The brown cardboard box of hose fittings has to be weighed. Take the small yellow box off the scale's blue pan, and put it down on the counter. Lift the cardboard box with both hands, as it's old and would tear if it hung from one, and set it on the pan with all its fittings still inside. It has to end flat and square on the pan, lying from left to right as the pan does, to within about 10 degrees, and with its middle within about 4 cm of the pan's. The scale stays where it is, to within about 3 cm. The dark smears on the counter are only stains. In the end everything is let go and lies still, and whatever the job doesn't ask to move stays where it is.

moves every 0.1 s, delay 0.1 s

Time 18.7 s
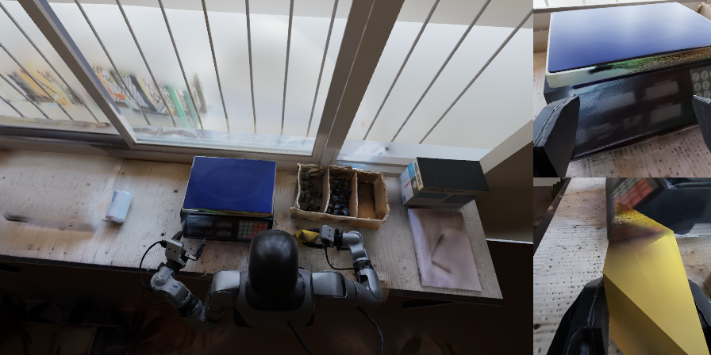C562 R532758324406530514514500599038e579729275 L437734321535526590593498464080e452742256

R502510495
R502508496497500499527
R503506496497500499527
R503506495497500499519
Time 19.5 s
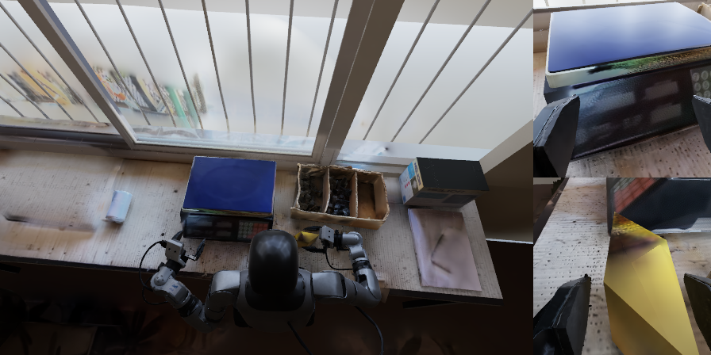C562 R533760324406530513514500599064e578729275 L437734321535526590593498464080e452742256

R503497497
R506490499
R505487500
R506485501
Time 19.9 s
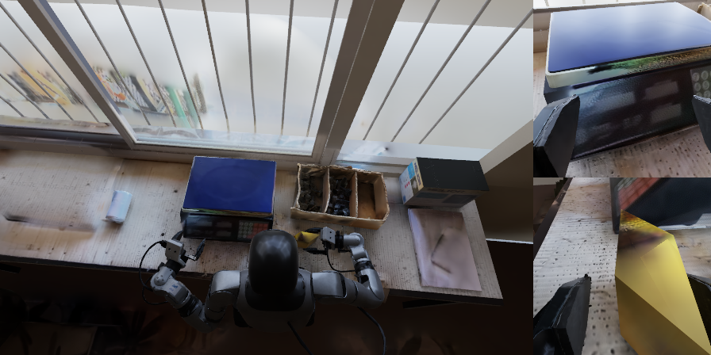C562 R534759322406531512513502599064e580727274 L437734321535526590593498464080e452742256

R507484501
R508483501
R507482501
R507482501500501500500
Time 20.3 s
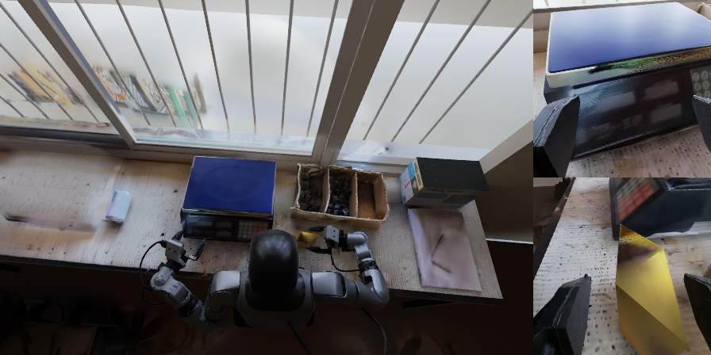C562 R536754322406531513514502599064e582724273 L437734321535526590593498464080e452742256

R505487501
R504487503500505497495
R504485503500509494495
R502487503500508495500
